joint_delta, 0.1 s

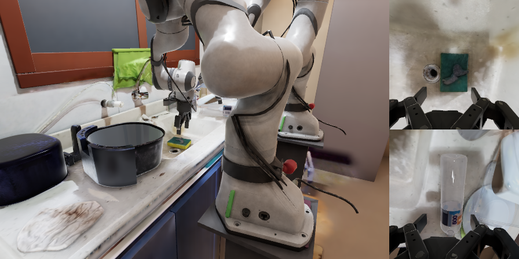R joints -10 -7 8 -157 -31 142 7, 370 -374 106, -6 -33 -94, 28 -91 30, 88. L joints -16 45 -28 -107 43 145 -80, 471 -123 -22, 9 1 -100, 14 -99 0, 88. Camera -123 747 384, 48 -80 -35, -86 -51 -1

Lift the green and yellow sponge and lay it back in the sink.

R493502499497480514516501 L478517517529513496484500
